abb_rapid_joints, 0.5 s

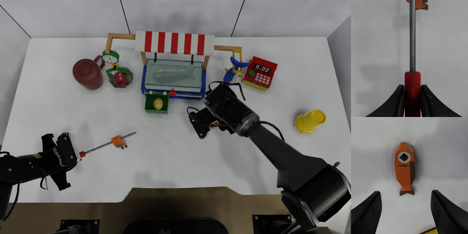R joints 32 111 -85 -18 68 -77, 354 -150 67, 14 -21 -97, 89 46 3, 52. L joints 11 63 -43 -19 60 88, 222 283 117, 28 -24 -93, -91 -37 -18, 16. Camera 127 2 757, 31 -1 -95, -2 -100 0
T_ROB_R: MoveAbsJ [32.3,110.8,-84.8,-17.9,68.1,-77.4], vmax, fine, tool0;
T_ROB_R: g_MoveTo 52.3;
T_ROB_L: MoveAbsJ [10.7,62.6,-42.7,-19.1,59.6,88.1], vmax, fine, tool0;
T_ROB_L: g_MoveTo 15.9;

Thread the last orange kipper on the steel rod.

T_ROB_R: MoveAbsJ [32.4,111.6,-84.1,-18.3,67.6,-77.1], vmax, fine, tool0;
T_ROB_L: g_MoveTo 0.0;
